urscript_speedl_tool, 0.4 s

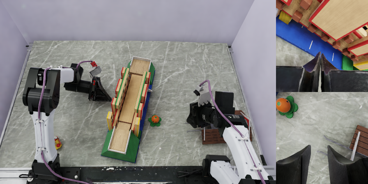R 251 874 411, -42 73 54, 88 19 43, 29. L -104 914 526, 98 15 -9, 2 -60 -80, 0. Camera 974, 3 85 52, 100 -3 0

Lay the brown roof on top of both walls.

speedl(in_tool([-0.011, 0.050, -0.046, -0.38, -0.16, 0.18]), a=5) # right
rq_move(167) # right
speedl(in_tool([0.000, 0.000, 0.000, 0.00, 0.00, 0.00]), a=5) # left
rq_move(255) # left
